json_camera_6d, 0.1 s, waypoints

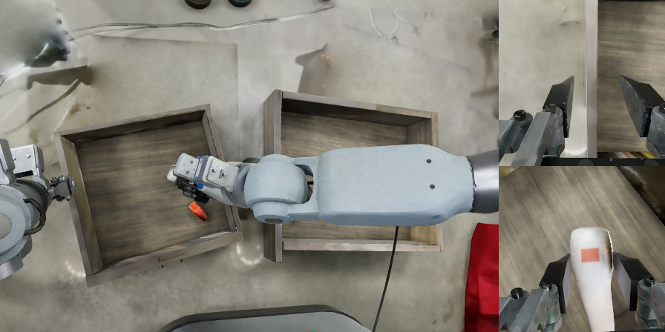R -148 21 726, -63 -5 77, 30 -94 18, 37. L -363 35 632, -26 -9 96, 94 -24 23, 40. Camera 871, 21 -11 -97
{"right": {"position": [-0.148, 0.021, 0.726], "rotation": [-0.714, -0.346, -0.608, 0.298, -0.937, 0.183], "gripper": 0.037}, "left": {"position": [-0.363, 0.035, 0.632], "rotation": [-0.206, -0.967, -0.149, 0.944, -0.237, 0.231], "gripper": 0.040}}

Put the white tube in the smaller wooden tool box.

{"right": {"position": [-0.157, 0.024, 0.747], "rotation": [-0.721, -0.346, -0.600, 0.300, -0.937, 0.181], "gripper": 0.000}, "left": {"position": [-0.363, 0.035, 0.633], "rotation": [-0.204, -0.968, -0.149, 0.944, -0.235, 0.232], "gripper": 0.039}}
